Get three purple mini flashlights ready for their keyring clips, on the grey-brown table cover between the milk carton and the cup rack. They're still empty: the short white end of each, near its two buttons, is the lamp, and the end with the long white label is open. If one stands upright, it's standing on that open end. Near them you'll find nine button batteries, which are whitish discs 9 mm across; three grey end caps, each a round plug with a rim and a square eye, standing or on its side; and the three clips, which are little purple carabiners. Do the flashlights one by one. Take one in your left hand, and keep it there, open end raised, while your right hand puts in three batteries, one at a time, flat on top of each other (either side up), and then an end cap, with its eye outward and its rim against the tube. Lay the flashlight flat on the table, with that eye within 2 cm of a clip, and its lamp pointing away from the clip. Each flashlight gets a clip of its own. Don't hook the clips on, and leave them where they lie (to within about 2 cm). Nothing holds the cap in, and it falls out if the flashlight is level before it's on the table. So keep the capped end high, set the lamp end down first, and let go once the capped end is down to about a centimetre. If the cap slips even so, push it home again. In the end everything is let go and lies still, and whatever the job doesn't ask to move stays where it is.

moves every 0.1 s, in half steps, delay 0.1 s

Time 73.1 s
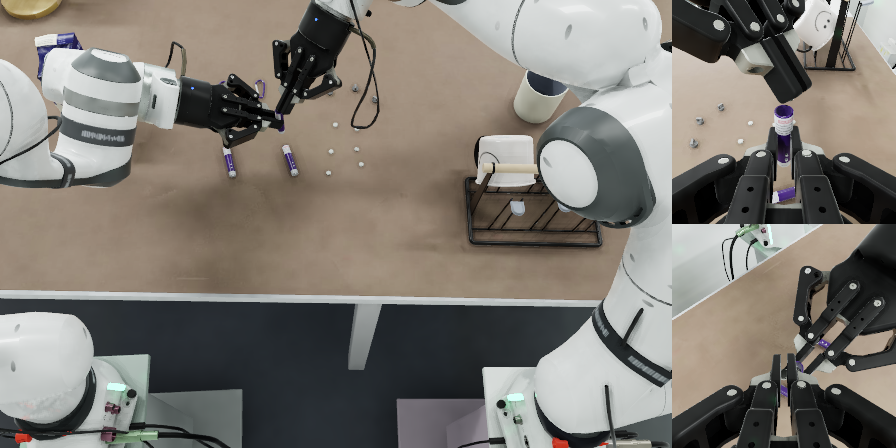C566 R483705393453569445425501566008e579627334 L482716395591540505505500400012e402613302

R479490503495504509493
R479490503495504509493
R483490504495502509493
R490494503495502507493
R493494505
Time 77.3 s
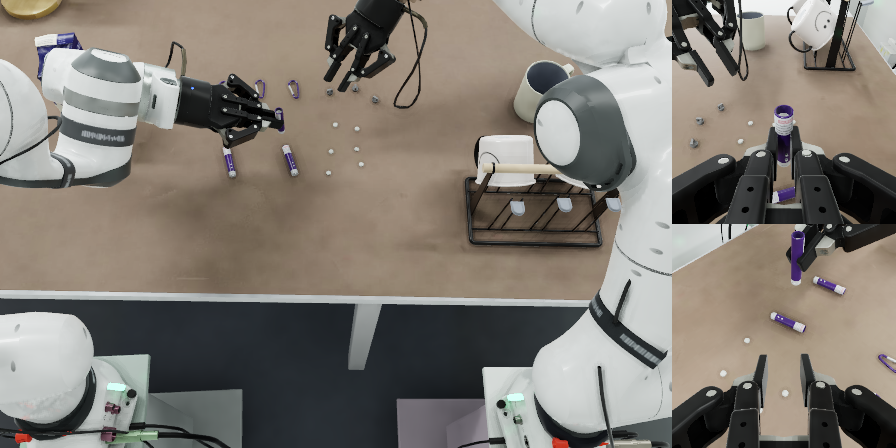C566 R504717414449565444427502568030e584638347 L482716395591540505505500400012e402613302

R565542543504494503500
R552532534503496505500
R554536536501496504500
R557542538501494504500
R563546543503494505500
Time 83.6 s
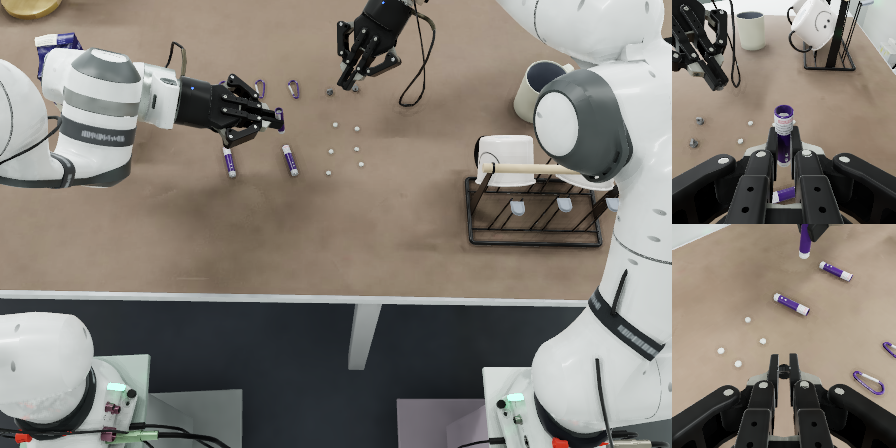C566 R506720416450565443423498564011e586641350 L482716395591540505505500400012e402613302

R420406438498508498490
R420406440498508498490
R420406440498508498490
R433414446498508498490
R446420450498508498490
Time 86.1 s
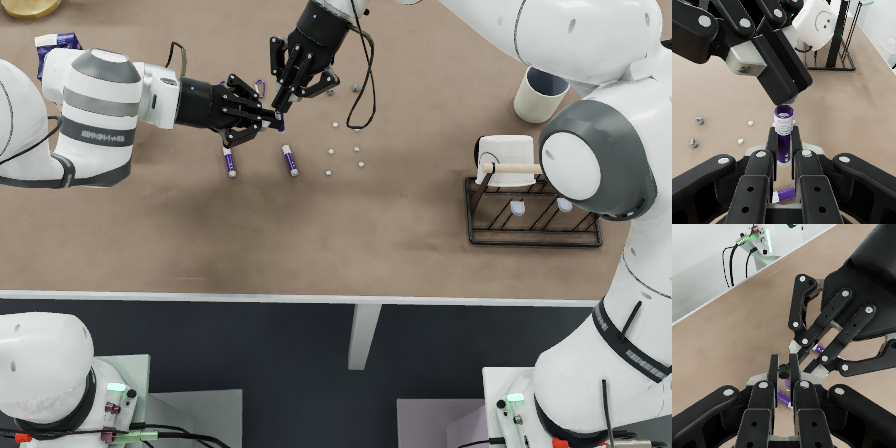C566 R481704393451566443425501566012e580629336 L482716395591540505505500400012e402613302

R494498501
R496498501
hold
hold
hold
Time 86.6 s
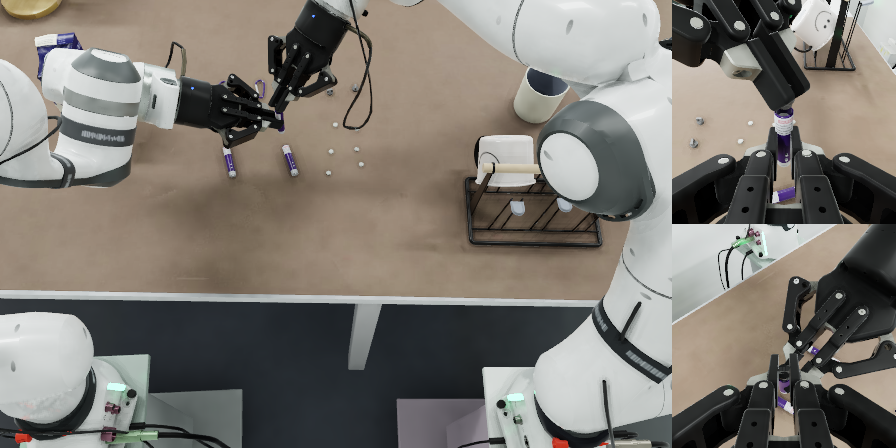C566 R480704394449565444425500567012e580629336 L482716395591540505505500400012e402613302

hold
hold
hold
hold
hold
hold
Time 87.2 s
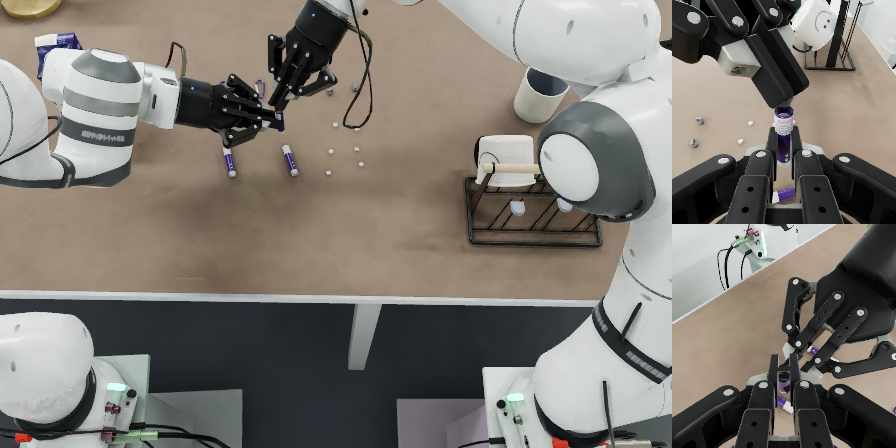C566 R480704394449565444425499567012e580629336 L482716395591540505505500400012e402613302

hold
R502502498500500500522
R500500498500500500522
R500500500500500500522
R500500500500500500511
hold
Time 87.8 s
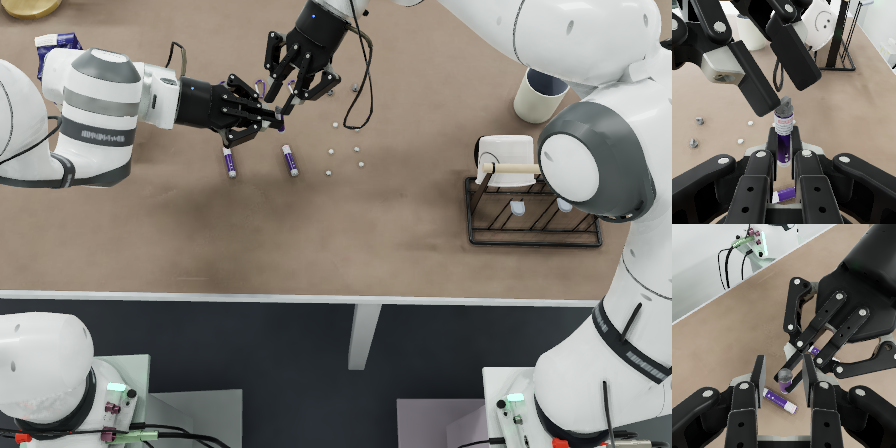C566 R480704393450566444425500567033e580629336 L482716395591540505505500400012e402613302

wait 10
R505492507
R512484514
R530474532
R546466549
R567472558
R580486562
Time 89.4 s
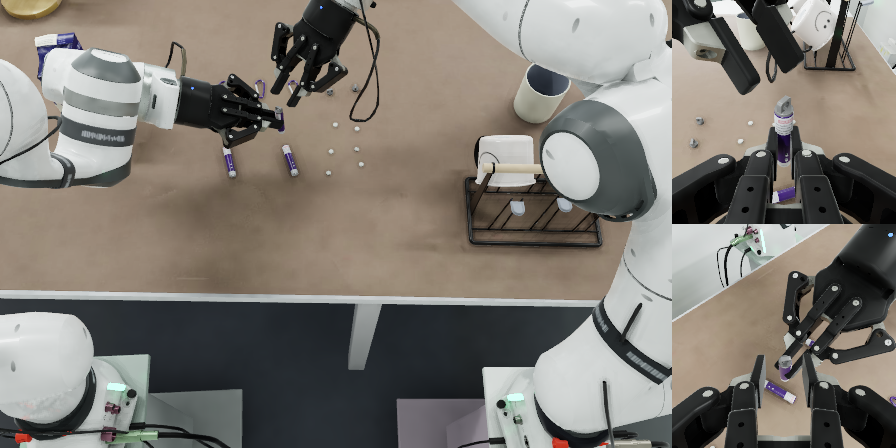C566 R484701397449566445426499568033e581628336 L482716395591540505505500400012e402613302

R575500555
R578514549 L495496503499498504490
R579524543498494498500 L491492507499498508490
R585532544499494496500 L484488512498498512490
R568530536499494496500 L484490510499498510490
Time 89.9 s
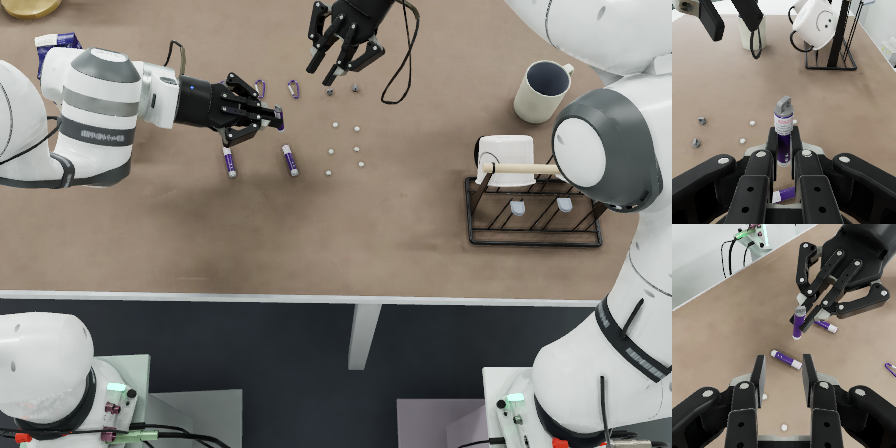C566 R498700405447565446427498569033e585629338 L481715396591541506506501400012e402613301

R570532536499494496500 L473484516495498520490
R576534535499492494500 L462478523494498525490
R587536539499492494500 L453470534494498531490
R572530534499492494500 L461470531496498526490
R574530537499494496500 L458468537496496528490
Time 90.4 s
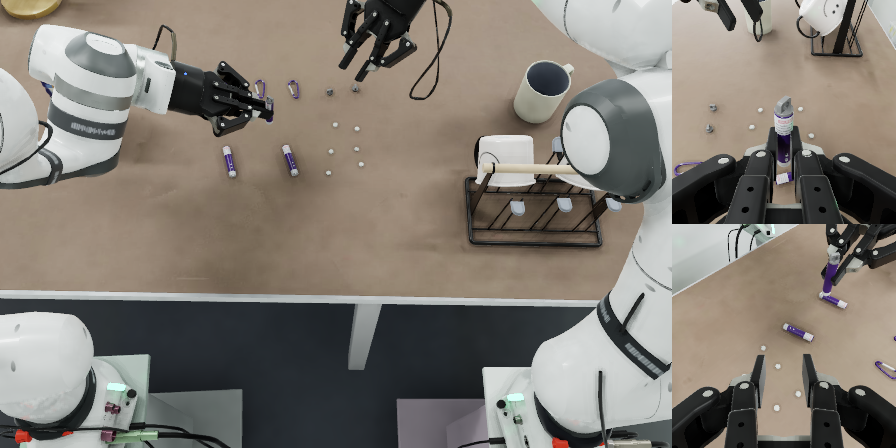C566 R511704411446565446428498569033e589630340 L477712398586551507507501400012e403612296

R579532539499494496500 L452470540494496529490
R589534543499492494500 L445468545493494533490
R574530537499492494500 L456472540494494527490
R575530539499492496500 L456478542494494527490
R579534539499492494500 L452486542494494531490
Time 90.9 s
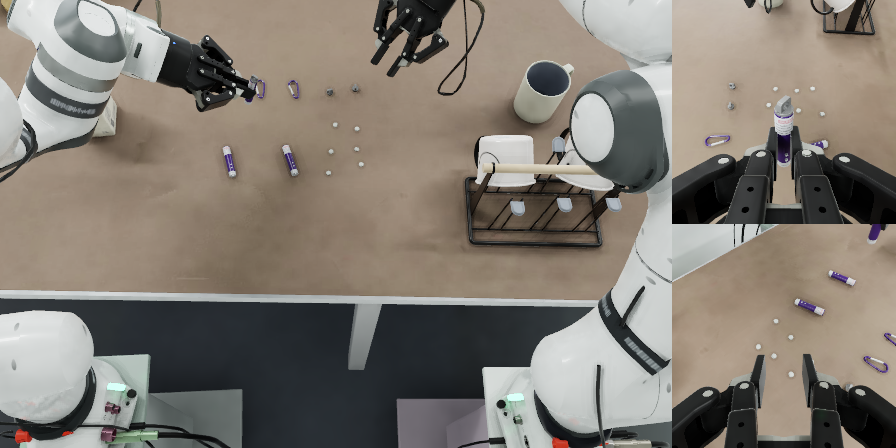C566 R524708416446564446428498569033e592632342 L469706403576565508510501400012e404612292

R591536543499492494500 L445490545493494535490
R574532537499494494500 L458492541494494527490
R551524527499494496500 L453512546494494531490
R528518516497492495500 L442534552492494539490
R515514510497492493500 L451538550493494533490
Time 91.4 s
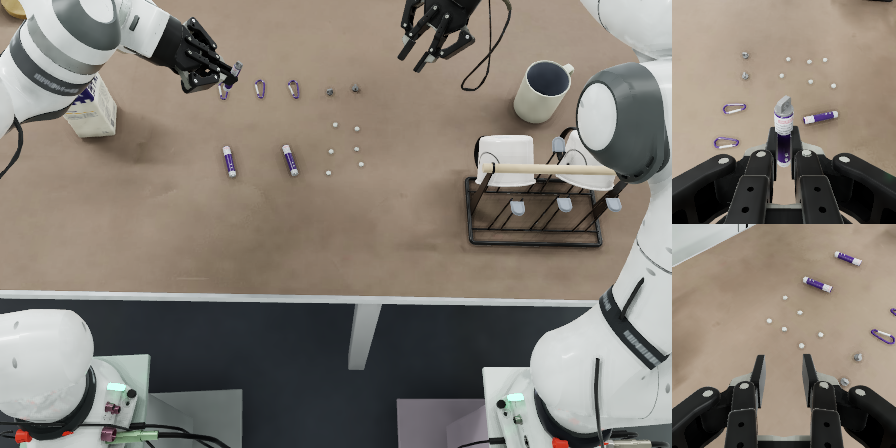C566 R535711421446564446428497569033e596634345 L461705408562578509512501401012e404612292

R513512508499492494500 L451548558491494533490
R513514510499492494500 L449560563491492537490
R513514508499492492500 L455558562491494533490
R509512509499494494500 L454560568491492533490
R503506510 L450564570489492535490
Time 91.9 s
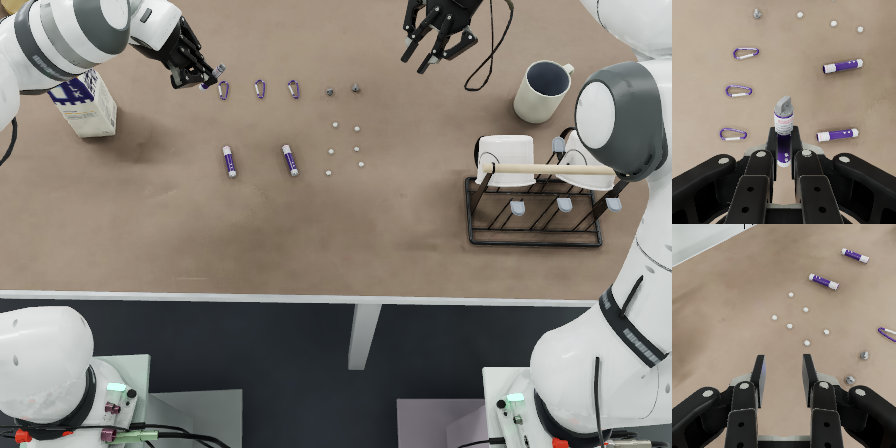C566 R537712420448565444426499567033e596635346 L451712413542591508516502401012e404612297

R501500510 L455556564490492531490
R501496506 L454560568490492531490
R502494502 L449564572491492535490
R502494498 L456558567492494531490
R501496496 L461562565492494527490
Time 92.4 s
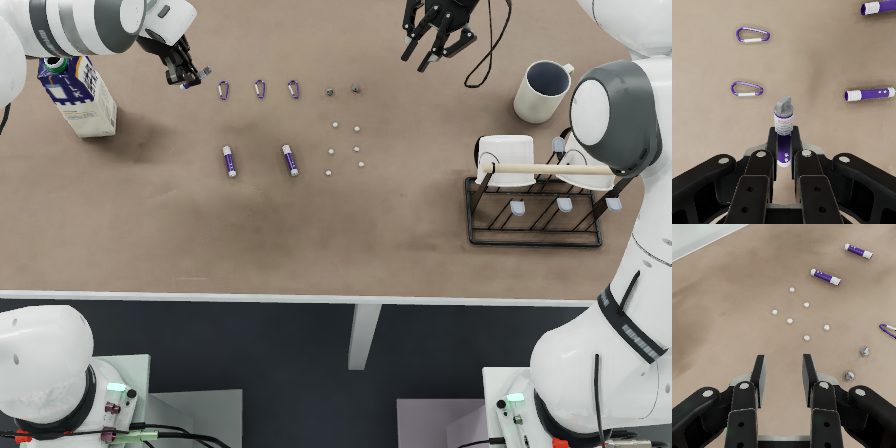C566 R537713422450565444425499566033e596638349 L441722420519598505519501402012e401614308

R501498496 L463562561492494525490
R501498496 L464562555490494525490
R501498496 L477548545492494517490
R501500496 L487546537492496511490
R501500496 L488544531495496507490
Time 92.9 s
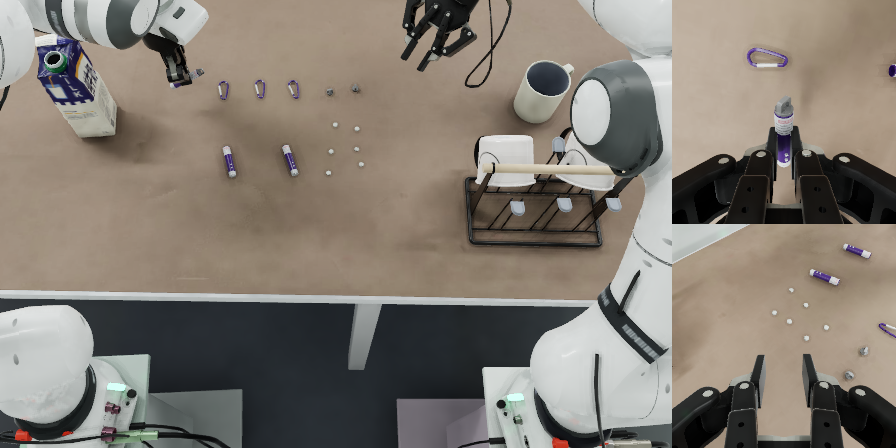C566 R537713422450565444425500567033e596638349 L435730426505600502521501402012e398617319

R501500496 L486544526495496507490
R501500496 L488542525497496508490
R501500496 L490538527499498506490
R501500496 L492536529499498506490
R501500496 L492536531
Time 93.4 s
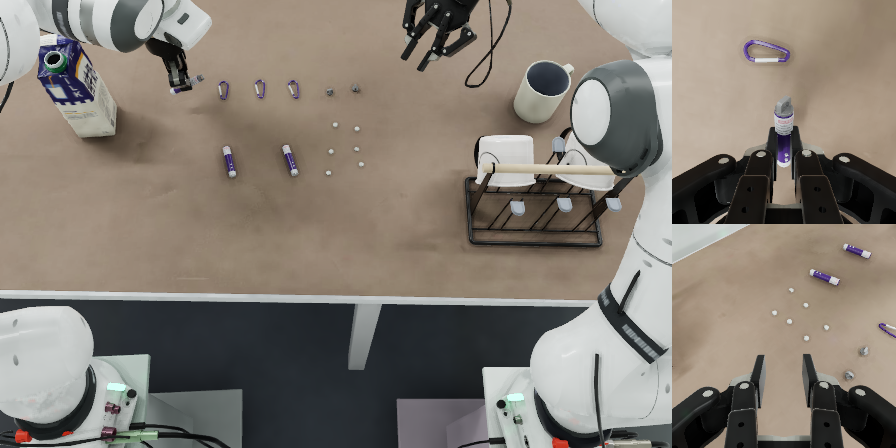C566 R537713422450565444425500567033e596638349 L434735426503600500522500402012e398619323

R501500496 L492538531
L494536531
L494532529
L496526530
L496522528
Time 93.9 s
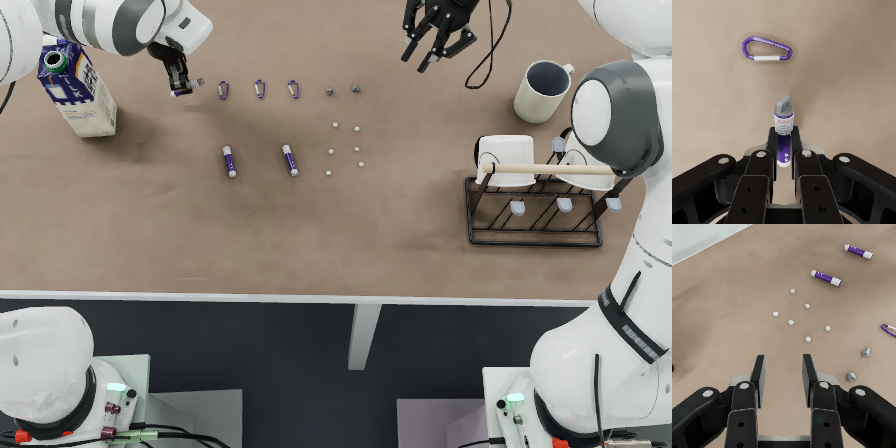C566 R537713421450565443425500567033e596637348 L434738426502600500522499402012e397619325

L496520528
L494518527
L496518526
L499516518
L501510510
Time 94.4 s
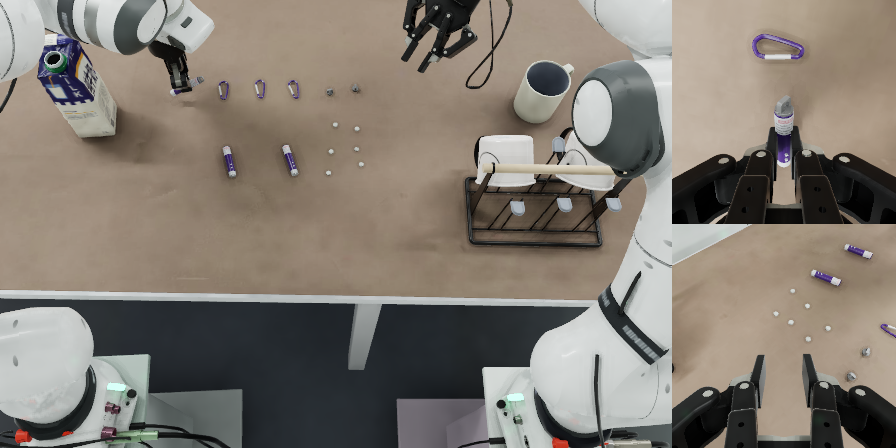C566 R537713421450566444426500567033e596637348 L433740429501600500522500403012e397621327

L501504504
hold
L499492496
L497492495
L497494493
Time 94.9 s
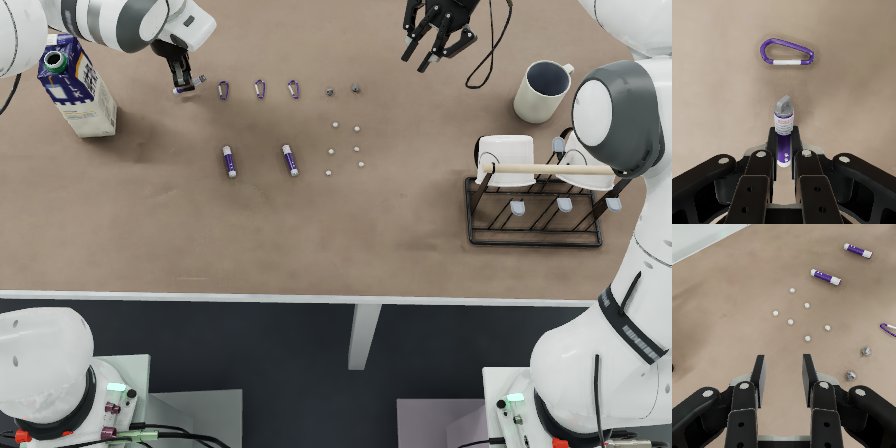C566 R537713422450566444426500567033e596637348 L434741431501600500523500403012e396622330

L497494493
L497494493
L497494493
L497494493
L497496493
L497498492
L497502492
L497502492
L497502493
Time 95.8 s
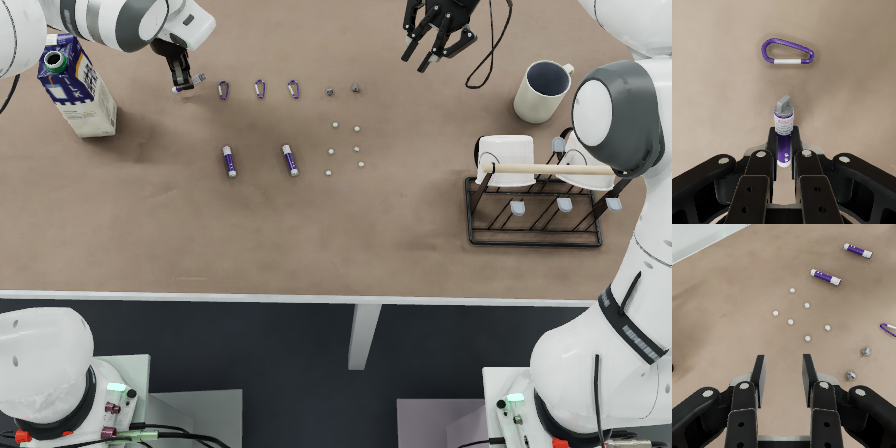C566 R537713422450566444426500567033e596637348 L434740430501600501523500403012e397622329

L499500496
hold
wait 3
L500504500497500504490
L500508500497500508490
L502516502496500514490
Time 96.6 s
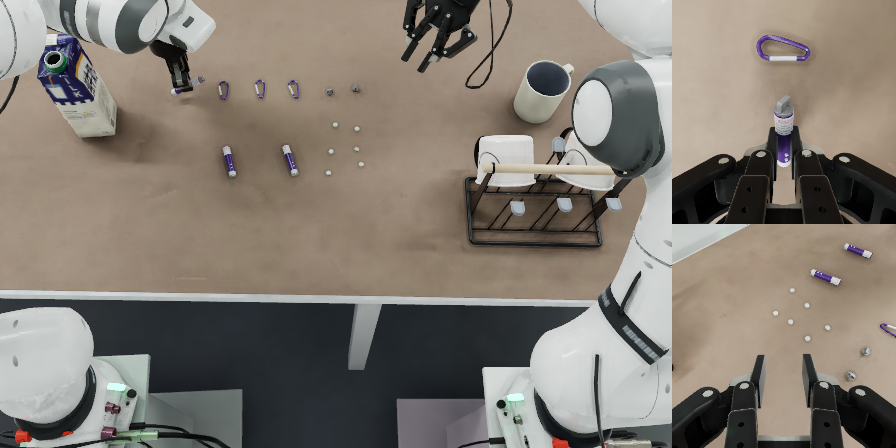C566 R537713422450566444426500567033e596637348 L433741429500600500523500403012e397621329

L505520507496500516490
L509520511496500514490
L512524516496500514490
L511528522496500514490
L511528522494500511490
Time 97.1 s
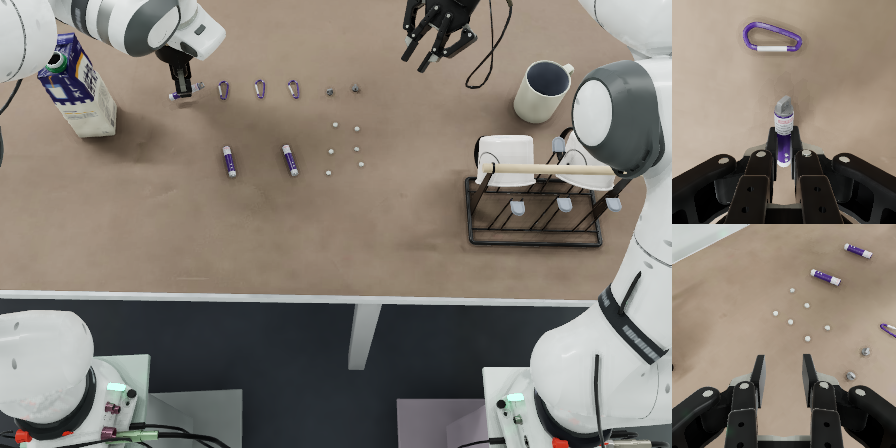C566 R537713422450566444426500567033e596637348 L432742427489599499523501403012e398622330

L513528524494502513490
L511526524494502515490
L513524524493500519490
L515524524493500519490
L515522524494500513490
